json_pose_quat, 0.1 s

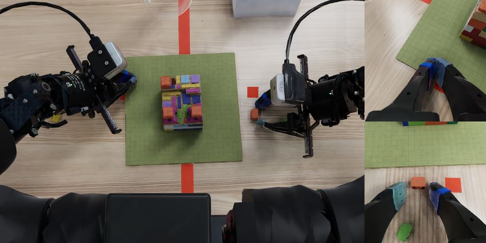R 247 -126 13, 2 77 -64, 100 -4 -1, 25. L 315 86 13, 38 -69 -61, -88 -47 0, 0. Camera -15 -2 849, 29 1 -96, -3 -100 -1
{"right": {"position": [0.247, -0.126, 0.013], "rotation": [0.298, -0.652, -0.627, -0.304], "gripper": 0.025}, "left": {"position": [0.315, 0.086, 0.013], "rotation": [0.224, 0.771, -0.461, 0.379], "gripper": 0.000}}

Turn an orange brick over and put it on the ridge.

{"right": {"position": [0.248, -0.125, 0.026], "rotation": [0.295, -0.650, -0.632, -0.303], "gripper": 0.026}, "left": {"position": [0.315, 0.085, 0.015], "rotation": [0.227, 0.769, -0.459, 0.382]}}
